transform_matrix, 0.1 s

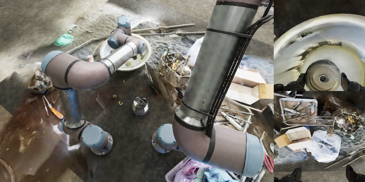R 274 -473 708, 39 -27 -88, 59 81 2, 87. L 631 15 164, 10 -2 -100, 18 98 0, 71. Camera -183 -49 1037, 48 1 -87, -2 -100 -2
right matrix: -0.710 0.585 0.392 0.274 0.522 0.811 -0.266 -0.473 -0.473 0.016 -0.881 0.708; gripper: 0.087
left matrix: -0.978 0.183 0.096 0.631 0.182 0.983 -0.021 0.015 -0.098 -0.003 -0.995 0.164; gripper: 0.071

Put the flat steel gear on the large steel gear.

left matrix: -0.960 0.264 0.094 0.579 0.263 0.964 -0.029 -0.020 -0.098 -0.003 -0.995 0.168; gripper: 0.061
